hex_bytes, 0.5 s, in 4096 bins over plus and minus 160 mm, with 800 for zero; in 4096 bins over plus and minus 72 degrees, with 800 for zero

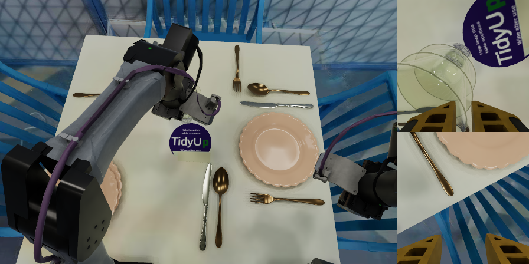R 316 537 92, 6 98 16, 48 -17 86, 34. L -48 563 301, 8 98 20, -36 22 -91, 9. Camera 698, 0 92 38, 100 0 0

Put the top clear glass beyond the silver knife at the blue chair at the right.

800800800800800800A367F58057B57E47FF7FFFFF
